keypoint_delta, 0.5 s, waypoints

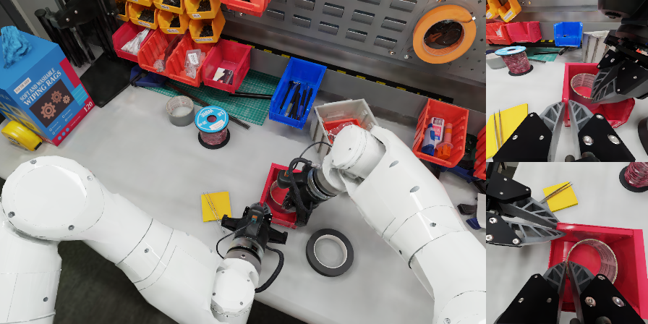R 110 718 300, -37 93 8, 21 0 98, 3. L 47 713 297, 26 50 83, 95 0 -30, 2. Camera 772, 0 86 51, 100 0 0

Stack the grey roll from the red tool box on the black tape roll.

R499413500502500506500500497 L499501500494500502503500499
